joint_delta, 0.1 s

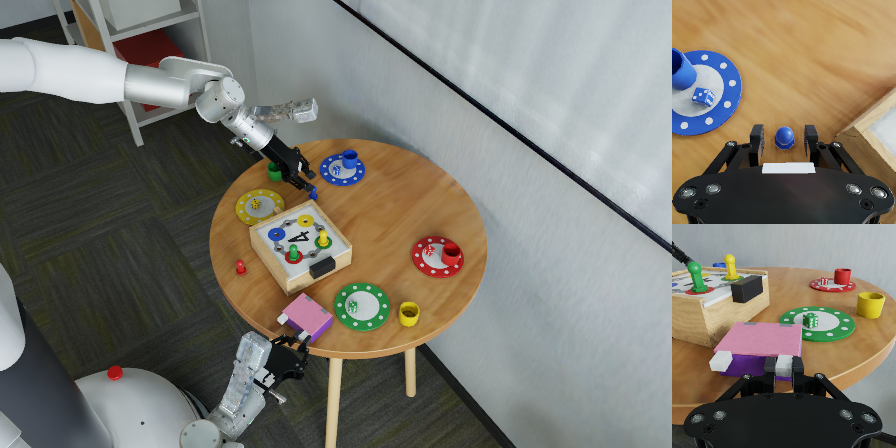R joints 32 47 -94 -79 50 -43 -25, 437 -166 25, 89 43 -17, 44 -90 -2, 13. L joints -57 31 71 -55 -53 30 -14, 629 154 64, 53 -37 -77, -57 -82 0, 32. Camera 223 -614 911, 35 56 -75, 86 -51 2

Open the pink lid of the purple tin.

R501501500498499502499490 L500500500500500500500501
